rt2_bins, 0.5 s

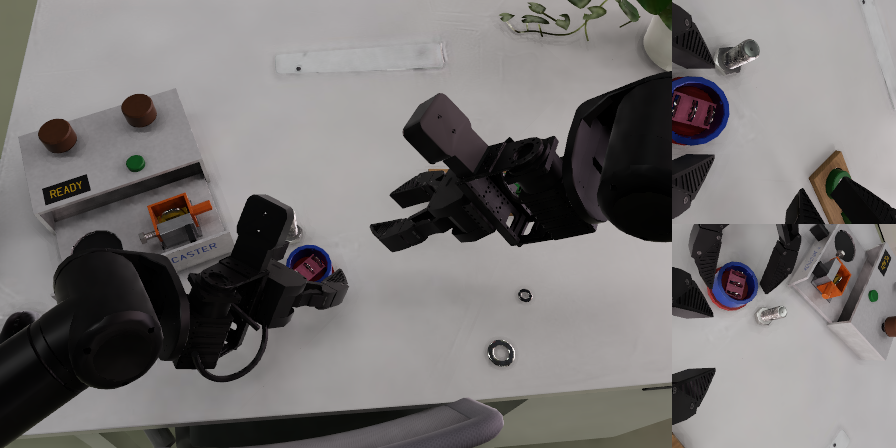R 495 -63 122, 33 48 -81, 82 -58 0, 49. L 472 45 42, 53 -37 -77, -57 -82 0, 80. Camera 147 37 767, 47 -4 -88, -8 -100 0

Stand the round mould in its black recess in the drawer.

0 128 128 128 128 128 128 137 128 127 127 128 128 128 205
